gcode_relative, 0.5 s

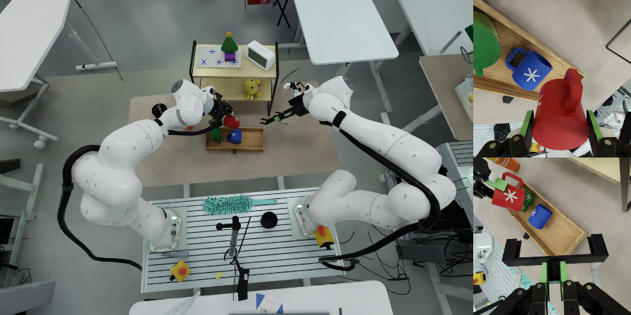R 398 -240 218, 9 63 -77, 55 -68 -49, 19. L 430 -4 178, -4 -56 -83, 58 -69 44, 61. Camera -149 -4 1176, 35 -2 -93, -9 -100 -2

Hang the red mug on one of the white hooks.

T1 G91 G1 X40.5 Y105.4 Z69.5 A-13.2 B-13.9 C-21.1 S0.2
T2 G91 G1 X21.9 Y66.1 Z10.6 A-14.5 B-10.9 C-0.5 S21.1
